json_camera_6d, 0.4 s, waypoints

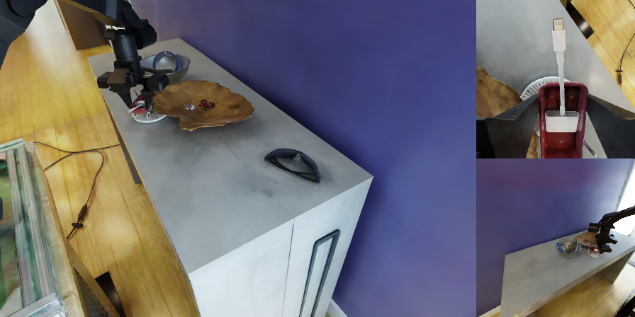R -284 -152 835, 3 81 58, -98 -8 16, 46. Camera 454, -4 -77 -64
{"arm": {"position": [-0.284, -0.152, 0.835], "rotation": [-0.178, 0.578, -0.797, -0.984, -0.082, 0.160], "gripper": 0.046}}

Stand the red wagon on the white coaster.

{"arm": {"position": [-0.284, -0.150, 0.834], "rotation": [-0.177, 0.574, -0.800, -0.984, -0.083, 0.159], "gripper": 0.061}}
